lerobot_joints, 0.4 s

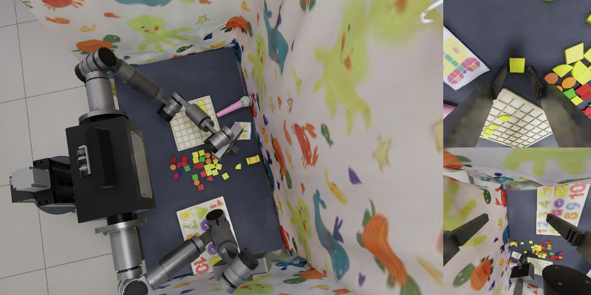R joints -23 111 114 -114 119 -143 -145, 376 -374 319, 28 -1 -96, -96 1 -28, 92. L joints -124 -114 143 -75 -15 113 -11, 398 60 28, 0 0 -100, -77 -64 0, 33. Camera 317 -184 1439, 4 17 -98, 98 -22 0
{"right_j1.pos": -23.3, "right_j2.pos": 111.4, "right_j3.pos": 113.8, "right_j4.pos": -114.3, "right_j5.pos": 119.0, "right_j6.pos": -142.9, "right_j7.pos": -144.9, "right_grip.pos": 100, "left_j1.pos": -124.2, "left_j2.pos": -113.6, "left_j3.pos": 142.8, "left_j4.pos": -75.3, "left_j5.pos": -15.5, "left_j6.pos": 113.1, "left_j7.pos": -11.4, "left_grip.pos": 35}

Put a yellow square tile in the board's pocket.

{"right_j1.pos": -23.3, "right_j2.pos": 111.4, "right_j3.pos": 113.8, "right_j4.pos": -114.3, "right_j5.pos": 119.0, "right_j6.pos": -142.9, "right_j7.pos": -144.9, "right_grip.pos": 100, "left_j1.pos": -124.1, "left_j2.pos": -113.5, "left_j3.pos": 142.8, "left_j4.pos": -74.7, "left_j5.pos": -15.6, "left_j6.pos": 112.3, "left_j7.pos": -11.1, "left_grip.pos": 34}
